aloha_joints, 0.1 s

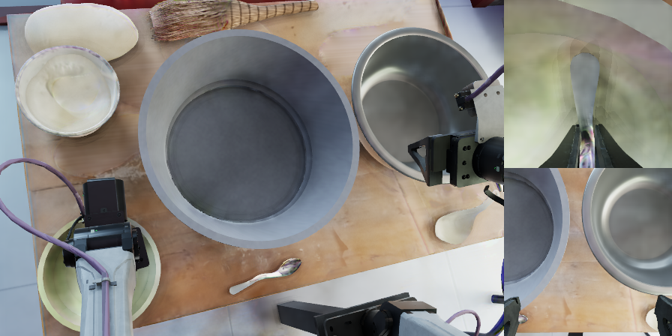R joints -12 75 91 -79 -6 -12, 277 -271 305, 46 0 -89, 2 -100 1, 90. L joints -3 88 42 -44 -1 -8, 223 221 25, -1 1 -100, 10 -100 -1, 9. Camera 177 180 854, 19 -27 -94, -20 -95 23
[-0.047, 1.538, 0.730, -0.767, -0.014, -0.146, 0.10, -0.215, 1.311, 1.593, -1.384, -0.102, -0.208, 1.00]

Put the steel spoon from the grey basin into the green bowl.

[-0.051, 1.531, 0.737, -0.766, -0.010, -0.150, 0.00, -0.215, 1.311, 1.593, -1.384, -0.102, -0.208, 1.00]
